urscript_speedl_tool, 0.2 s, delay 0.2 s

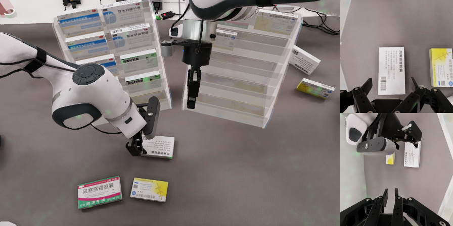R 41 584 383, -10 78 -61, 5 62 78, 20. L -105 744 340, 26 96 -4, -12 -1 -99, 89. Camera 799, -3 86 52, 100 4 0

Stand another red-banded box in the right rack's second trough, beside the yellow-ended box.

speedl(in_tool([0.000, 0.003, -0.001, -0.01, 0.01, -0.01]), a=5) # right
rq_move(197) # right
speedl(in_tool([0.000, 0.000, 0.000, 0.00, 0.00, 0.00]), a=5) # left
rq_move(0) # left
